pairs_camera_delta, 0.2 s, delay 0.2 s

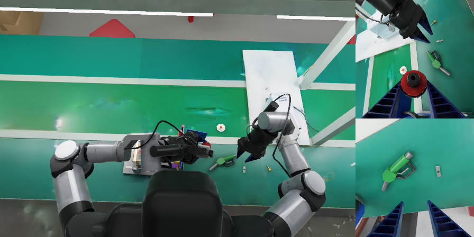R 296 184 1147, -26 57 78, 91 42 -1, 40. L 109 114 1000, 73 5 68, -9 100 3, 41. Camera 1227, 1 -41 -91

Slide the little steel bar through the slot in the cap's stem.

R: position x=+22 y=+9 z=+26 rotation rx=-0.6 ry=+1.4 rz=-9.4 grip=-1 | L: position x=+0 y=+0 z=+0 rotation rx=+0.0 ry=-0.1 rz=+0.0 grip=-41
